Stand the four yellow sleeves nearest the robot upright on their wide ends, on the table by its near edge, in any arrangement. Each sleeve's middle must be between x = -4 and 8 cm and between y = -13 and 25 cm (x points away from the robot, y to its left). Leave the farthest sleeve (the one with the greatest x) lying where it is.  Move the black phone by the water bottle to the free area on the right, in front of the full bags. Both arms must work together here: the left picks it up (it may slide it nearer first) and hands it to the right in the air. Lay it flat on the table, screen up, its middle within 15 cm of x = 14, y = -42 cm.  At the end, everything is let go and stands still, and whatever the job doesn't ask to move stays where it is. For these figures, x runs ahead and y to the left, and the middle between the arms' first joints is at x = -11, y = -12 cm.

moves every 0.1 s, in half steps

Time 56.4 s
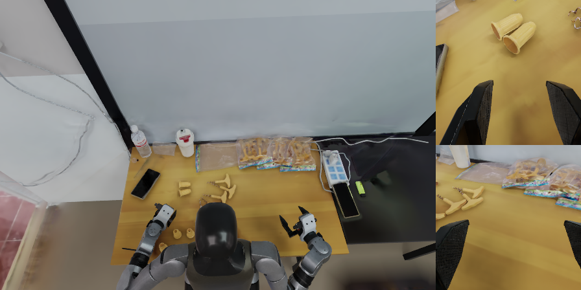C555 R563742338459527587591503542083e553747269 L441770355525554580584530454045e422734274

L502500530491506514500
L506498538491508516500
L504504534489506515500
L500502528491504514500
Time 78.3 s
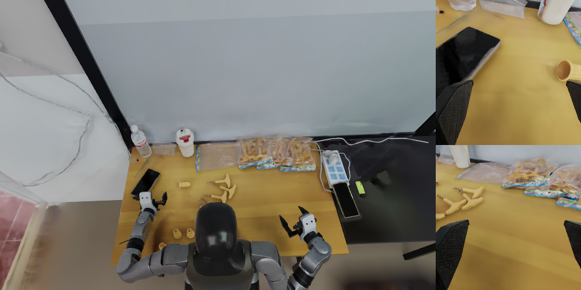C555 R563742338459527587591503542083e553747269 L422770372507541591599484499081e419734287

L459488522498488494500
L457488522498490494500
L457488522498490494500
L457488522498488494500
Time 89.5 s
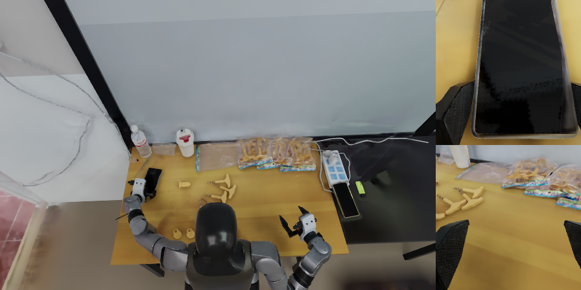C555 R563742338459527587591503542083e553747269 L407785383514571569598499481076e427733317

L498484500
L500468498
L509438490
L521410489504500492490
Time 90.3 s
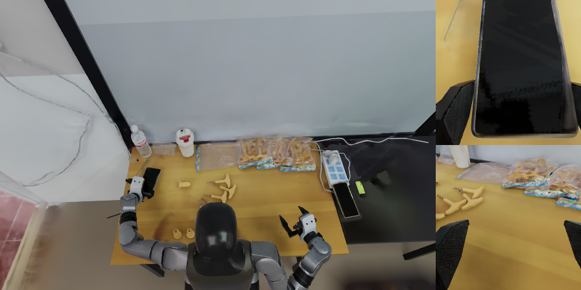C555 R563742338459527587591503542083e553747269 L408775379512574566598502480076e419726308

L503480512508498494490
L503482512508498494490
L501484510506500496490
L500490506
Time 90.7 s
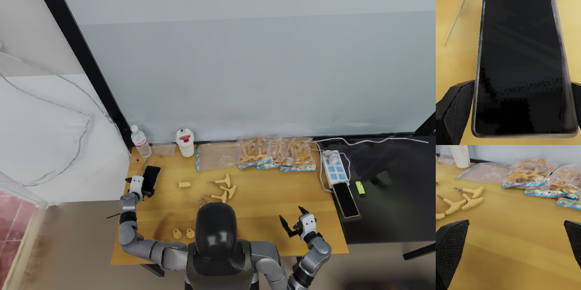C555 R563742338459527587591503542083e553747269 L408774380513572568598500481076e419726308

L500494504
hold
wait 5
R492498508500494498500 L512498497500506500490
R483498517502486496500 L522496495502512502490
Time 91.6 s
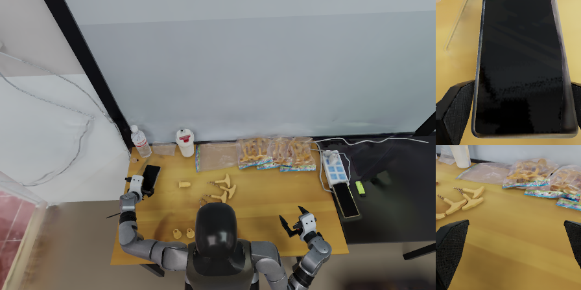C555 R562742339457526586590502544083e554747270 L408772380514572568598501480076e419726308

R477498523502482494500 L534494494502518502490
R475500525500480494500 L538492496502520502490
R481502519500484494500 L532492498502516502490
R481502517500486494500 L532496496502516502490
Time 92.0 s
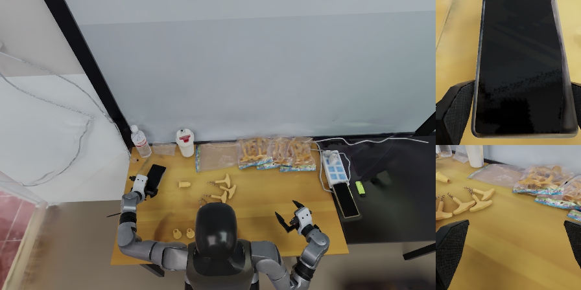C555 R559741342449527582585499553083e557747273 L413771380519571568596502471076e418725307

R479502517500486494500e518490507 L535498492500518504490
R475500521500482492500e523488509 L537496492502520504490
R473498520502480494500 L537496492502520504490
R477498517502484498500 L530500494500518504490
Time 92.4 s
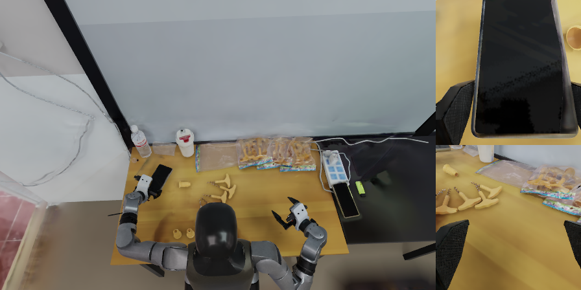C555 R555742345442530576579495562083e560745275 L420769379526570566592504460076e418724305

R477496517502484496500 L530500494500518504490
R475496517502484494500 L531500492502518506490
R475498519502482494500 L533496492502520508490
R475500519502482494500 L533498490502520508490
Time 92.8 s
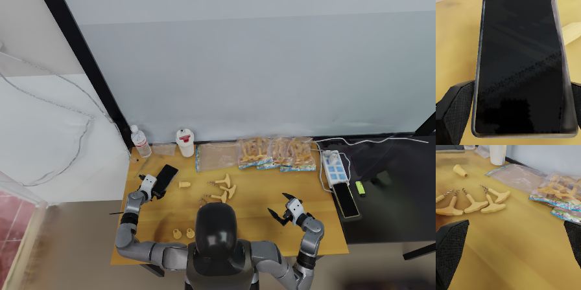C555 R550741348435530570572492569083e563745279 L425768378532570564587505452076e417723305

R479500517502484494500 L529500492502518508490
R479500517502486492500 L529498492504518508490
R477498517502486492500e519486517 L529498490502518508490
R475498517500484492500e521484519 L531500488502520508490
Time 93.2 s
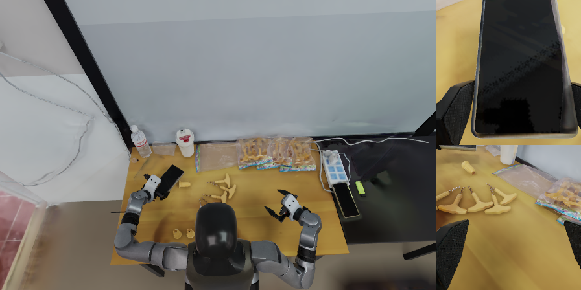C555 R546741351431533564564488576083e565744282 L430767377537569562582507443076e417722304

R473498516502482494500 L533500488502520508490
R473496516502484496500 L531500490504518508490
R475496515502484494500 L531500490504518508490
R475496515502484492500 L531500488504518508490
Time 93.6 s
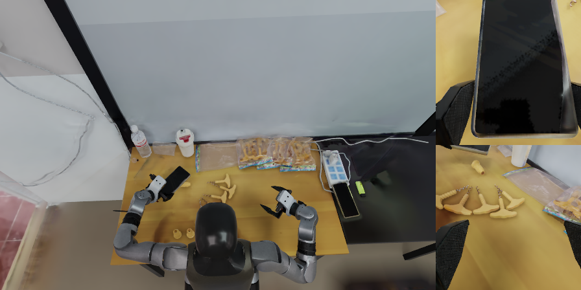C555 R542741353426534558557486581083e567742286 L436766376541569559576509436076e417721304

R475498515502484492500 L531498488504518508490
R477498515503484490500 L531498488504518508490
R477498515503484490500 L531498490504518506490
R477498515502484492500 L531498488504518506490
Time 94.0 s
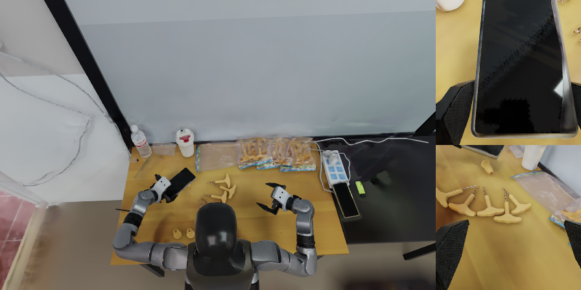C555 R537740356421537549546482587083e569741292 L442764374546569556569512428076e417720303

R477498515502484492500 L531496488506520506490
R477498515502486492500 L533496488506520508490
R477498513503486490500 L531498488506520508490
R477496513505486490500e510480527 L531498488504518508490e502510500
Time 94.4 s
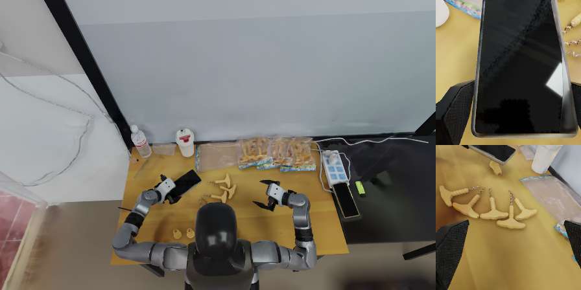C555 R533740358419540542537479591083e570739297 L447763372550569552560515422076e417720303

R485498509504490492500e509482517 L520500493504512506490e502512498
R483496509502490496500 L520496493506512504490
R477492511504486496500 L522494493506514506490
R475490513504484494500 L531496488506518506490
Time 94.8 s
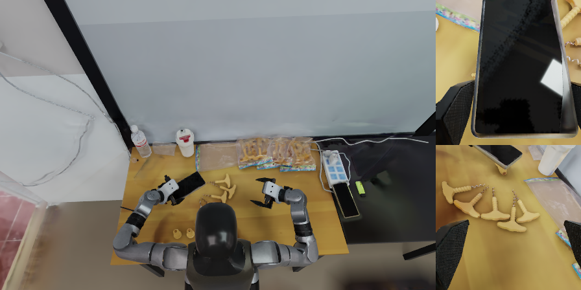C555 R529740359417543536529477593083e571737300 L452762371553568550554517418076e417721303

R475494511502484492500 L531494488508518506490
R477496511502486492500 L531498486506518506490
R485496509502492494500 L521500491504512504490
R485498509504490492500 L521500489504512506490
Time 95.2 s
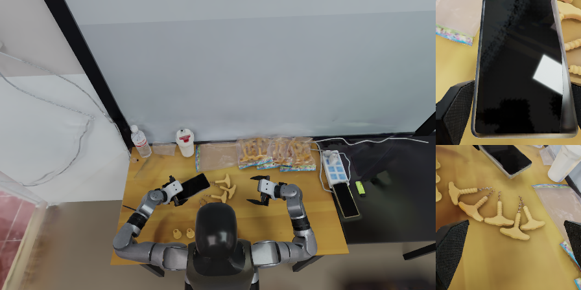C555 R525740360416545529520476595083e570735305 L456760369556568547547520414076e417721304

R483496511504488492500 L525500487506514506490
R477494511505486490500e502478528 L531498486508518506490
R477496511505486490500e502478528 L531496488508518506490
R475496511504486492500 L533496486508518504490
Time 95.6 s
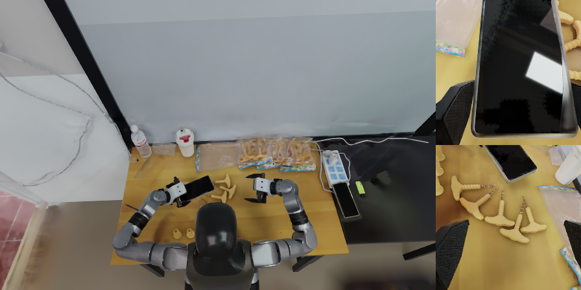C555 R521740362417550523510473596083e570733310 L461759367559568544539524411076e417720304

R482494507502490498500 L525500489504512504490
R482496507502490496500 L523500489504512504490
R478494507504488494500 L527498488506514504490
R473494510506486492500 L531498484508518504490
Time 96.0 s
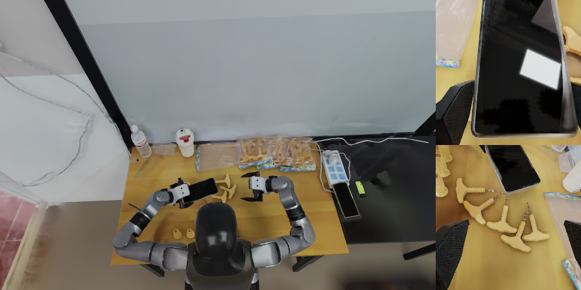C555 R517740362416552516502473596083e569732314 L465758365561568541532526409076e417720304

R473498508505486490500 L533498484508518504490
R471498510505486490500e490480531 L535496484508518504490
R481496509504490494500e497480522 L525500489506512502490
R482498507502492496500 L512504495504508502490
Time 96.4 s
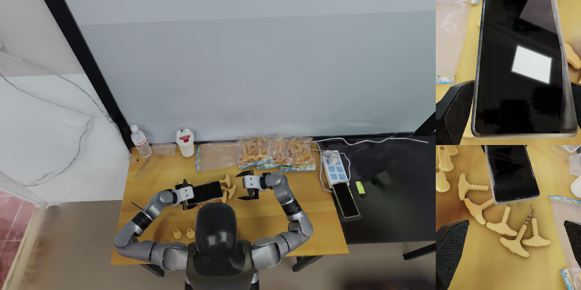C555 R513741363418557511493472596083e567730318 L470757363564567538524529407076e417720305

R474496504502490498500 L504506498
R468496506504488496500 L504506498
R467500508504488492500 L502506500
R469502508504488492500 L500506500
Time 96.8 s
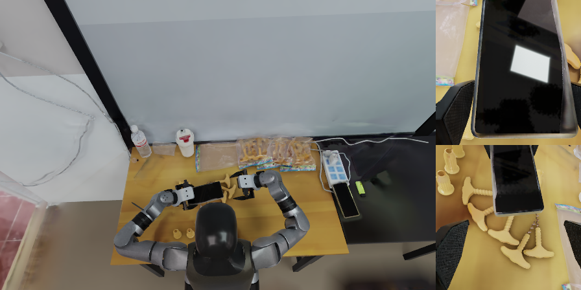C555 R508742363419558504485473595083e565729322 L470757362564567537523529407076e417721305

R471500508504490492500 L500504500
R479500509504494494500
R481498509504496496500
R482500507e495488512
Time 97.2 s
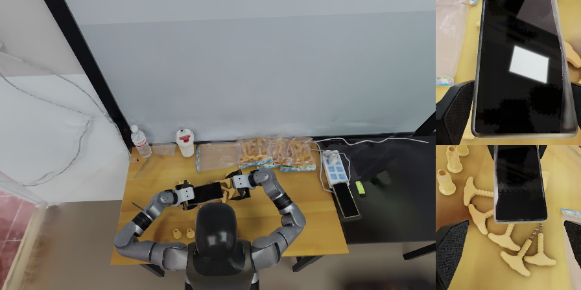C555 R504744363421561500480474594083e563729325 L470757363564567537522530407076e417721305

R480498507e495488512
R480496505
R478492505506496502500
R478492505506496502500
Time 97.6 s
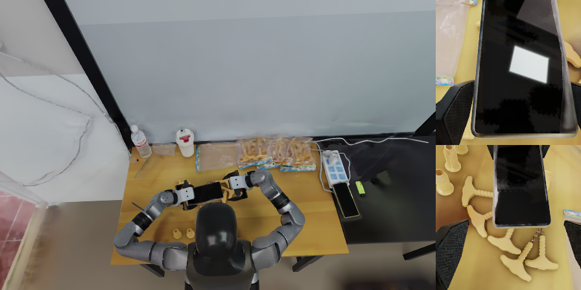C555 R502746363422562500479474594083e562729326 L470757363564567537523530407076e417721305

R482492507506498500500
R485492509
R487490509
R487490509506498500500
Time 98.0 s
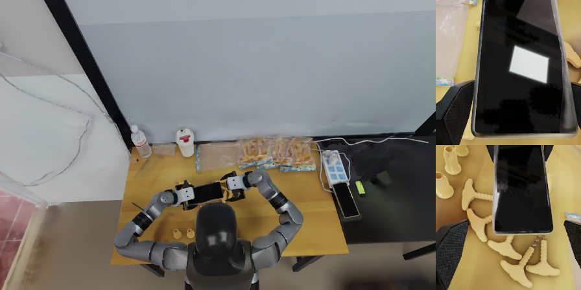C555 R499747362421562499478475594083e561729327 L470757363564567537522530407076e417721305

R488490507506498500500
R487490509506498500500
R487490509506500500500
R487488509506500500500
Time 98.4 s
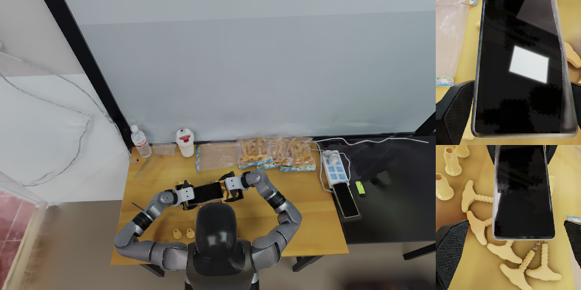C555 R497747362422562497477475594083e560730327 L470757363564567537522530407076e417721305

R489490509506500500500
R487490509508500500500
R487490509508500500500
R487488509508500500500
